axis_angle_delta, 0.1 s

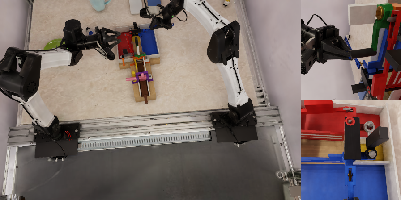R 440 -62 111, -6 66 -75, 100 9 1, 7. L 374 93 145, 23 -96 -18, -21 13 -97, 37. Camera -143 -11 912, 28 -2 -96, -8 -100 0

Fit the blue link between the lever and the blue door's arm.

right position: -0.1 0.0 -0.4; rotation: 0.69 0.71 0.17 0.2; gripper: 0.0
left position: 0.0 0.0 0.0; gripper: 3.8
